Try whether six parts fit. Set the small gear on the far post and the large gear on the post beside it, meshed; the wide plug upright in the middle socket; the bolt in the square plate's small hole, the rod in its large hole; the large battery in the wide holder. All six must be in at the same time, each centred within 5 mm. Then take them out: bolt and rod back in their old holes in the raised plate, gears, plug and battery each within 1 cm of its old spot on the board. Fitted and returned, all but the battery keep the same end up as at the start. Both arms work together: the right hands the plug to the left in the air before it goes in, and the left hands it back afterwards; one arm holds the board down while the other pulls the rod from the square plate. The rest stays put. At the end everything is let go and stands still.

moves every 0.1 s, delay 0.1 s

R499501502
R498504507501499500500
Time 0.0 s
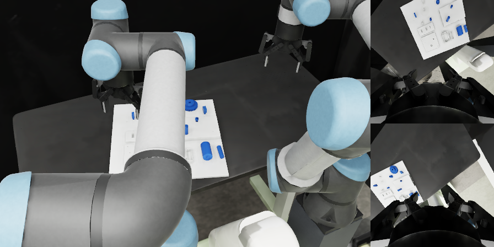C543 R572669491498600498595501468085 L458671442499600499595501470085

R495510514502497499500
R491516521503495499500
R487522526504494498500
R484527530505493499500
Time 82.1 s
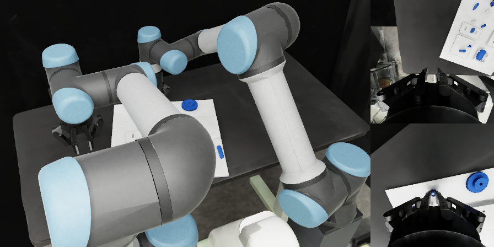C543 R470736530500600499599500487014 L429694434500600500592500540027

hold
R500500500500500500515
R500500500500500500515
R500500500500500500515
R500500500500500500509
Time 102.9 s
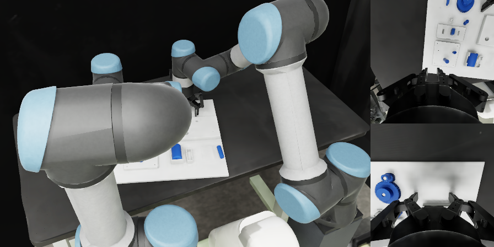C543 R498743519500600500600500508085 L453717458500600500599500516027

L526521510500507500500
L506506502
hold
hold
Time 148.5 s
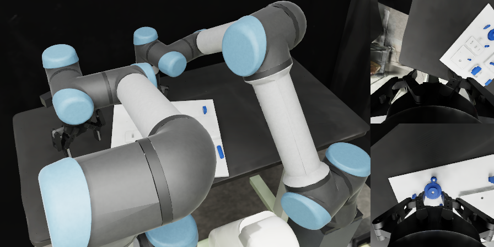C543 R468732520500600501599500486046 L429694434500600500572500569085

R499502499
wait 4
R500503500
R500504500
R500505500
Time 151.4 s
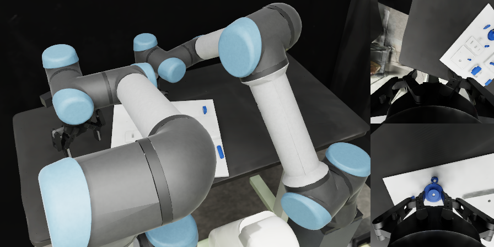C543 R468737520500600500599500487039 L429694434500600500572500569085

R500499501500500500468
R500500501500500500469
R500500501500500500469
hold
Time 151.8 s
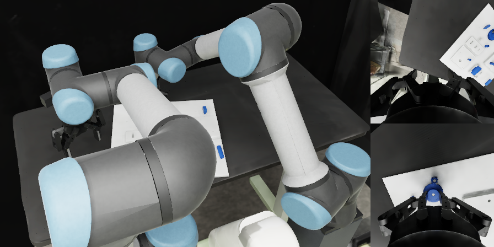C543 R468737520501600500599499487031 L429694434500600500572500569085

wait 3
R500498500
R499497501
R499495501
R499493501
R499489501
R498486501
R498481501
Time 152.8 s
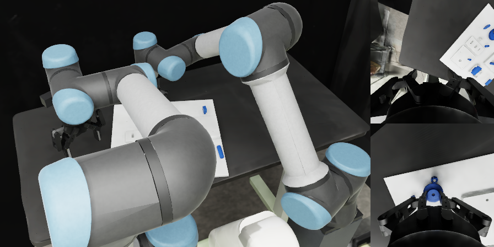C543 R468735520501600500599499487031 L429694434500600500572500569085

R498478501
R503475502
R508476502
R514478504
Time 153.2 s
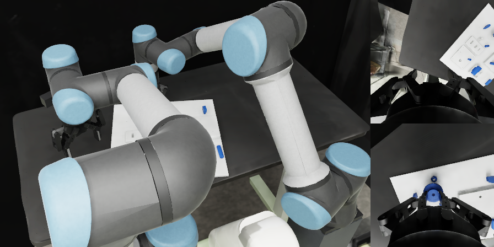C543 R469729520501600500599499487031 L429694434500600500572500569085

R516481505
R512488503
R505493501
R501498499
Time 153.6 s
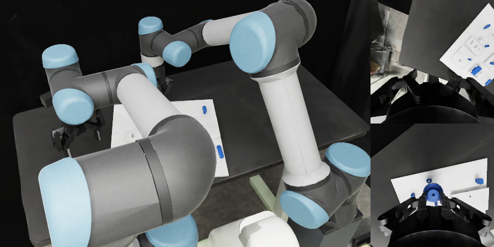C543 R473724522500600500599500487031 L429694434500600500572500569085

R500498499
R501498499
R500498499
hold
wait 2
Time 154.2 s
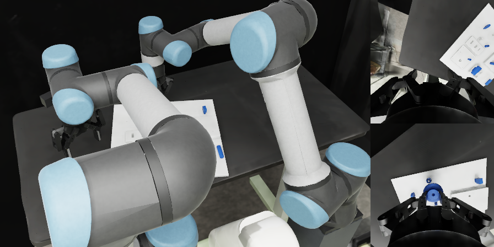C543 R473723522500600500599500487031 L429694434500600500572500569085

R519508510
R561525529
R600539541
R594536533
R552518516
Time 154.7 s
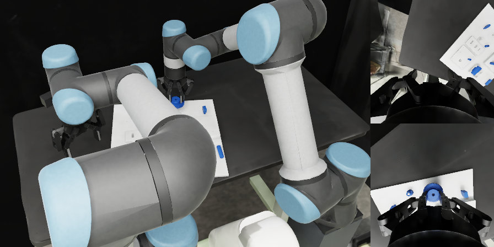C543 R496732531501600500599499487031 L429694434500600500572500569085

R514505504
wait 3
R500501501
R500502501
R500503500
R500503500
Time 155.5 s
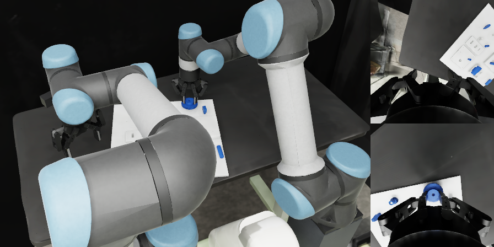C543 R504735533500600500599500487031 L429694434500600500572500569085

R500503500
R500504500
R500503500
R500504500
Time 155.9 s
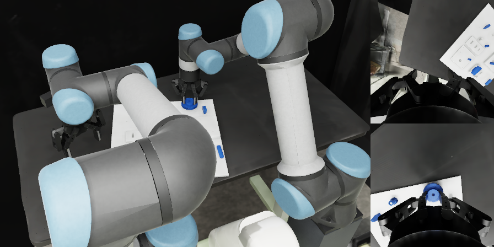C543 R504736533500600500599500487031 L429694434500600500572500569085

R500504500
R500503500
R500502500
R500502500
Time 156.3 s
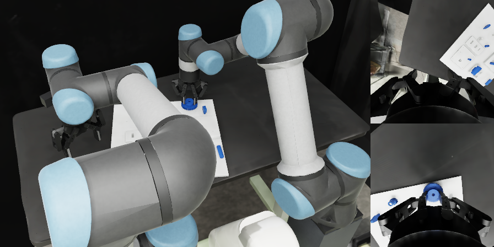C543 R504736533500600500599500487031 L429694434500600500572500569085

hold
hold
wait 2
R500500500499500500515
R500500500499500500515
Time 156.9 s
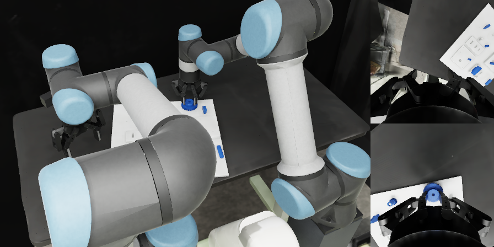C543 R504737533500600500599500487031 L429694434500600500572500569085

R500500500500500500515
R501500500500500500511
hold
hold
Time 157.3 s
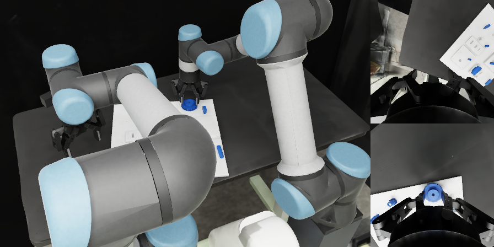C543 R504737533500600500599499487046 L429694434500600500572500569085

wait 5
R499499500
R499498500
R499496501
R499495501
R499492501
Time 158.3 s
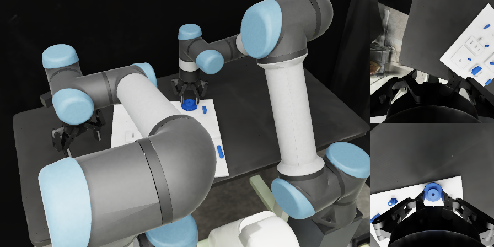C543 R504736533501600499599499487046 L429694434500600500572500569085

R499491501
R496486499500500500483
R493482498500500500483
R487481497500500500483
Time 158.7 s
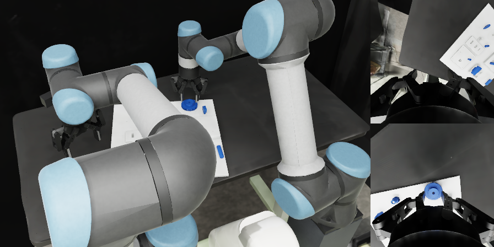C543 R503733533501600499599499487039 L429694434500600500572500569085

R483483498
R487490499
R494495499
hold
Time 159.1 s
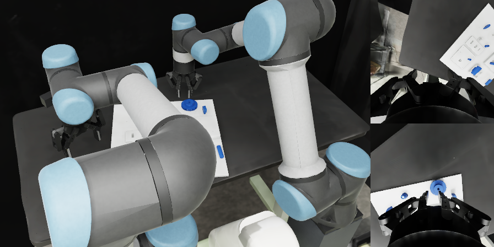C543 R499727533501600499599499486029 L429694434500600500572500569085

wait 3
R482503499
R443508497
R407514490
R412514487
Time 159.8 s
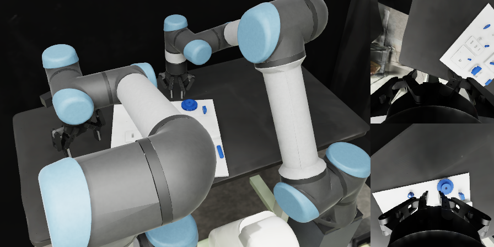C543 R487729533500600500599500486029 L429694434500600500572500569085

R452509490
R487504496
R500502499
R501502499
